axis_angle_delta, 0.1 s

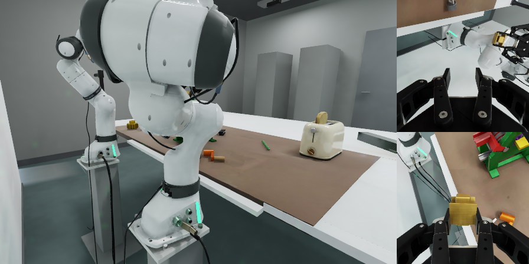R 181 -184 290, 3 57 -82, 91 -35 -21, 37. L 206 50 323, -39 -75 -54, 17 -64 75, 44. Camera -346 -914 327, 62 75 -22, 77 -64 0

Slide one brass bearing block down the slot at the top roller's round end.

right position: -1.0 5.8 1.5; rotation: 0.30 -0.09 0.95 11.2; gripper: 0.0
left position: 0.0 0.0 0.2; rotation: -0.85 -0.34 0.40 1.1; gripper: 4.5
